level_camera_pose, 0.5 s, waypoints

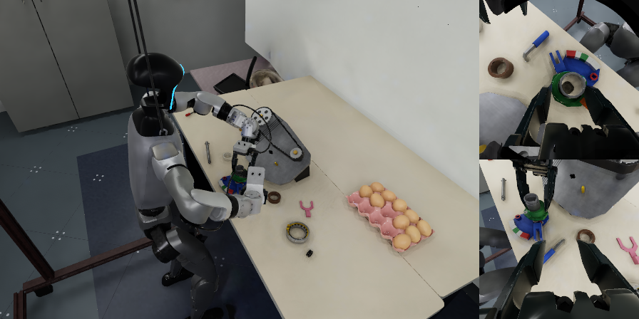R 48 786 713, 9 58 81, 99 1 -12, 47. L 4 821 838, -23 77 -60, -93 1 37, 48. Camera 863, 0 67 74, 100 0 0
R512697428509558581599501488047 L501705459477577440407501537048

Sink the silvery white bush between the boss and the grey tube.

R512697428509558581599501488048 L501705459477577440407501537058
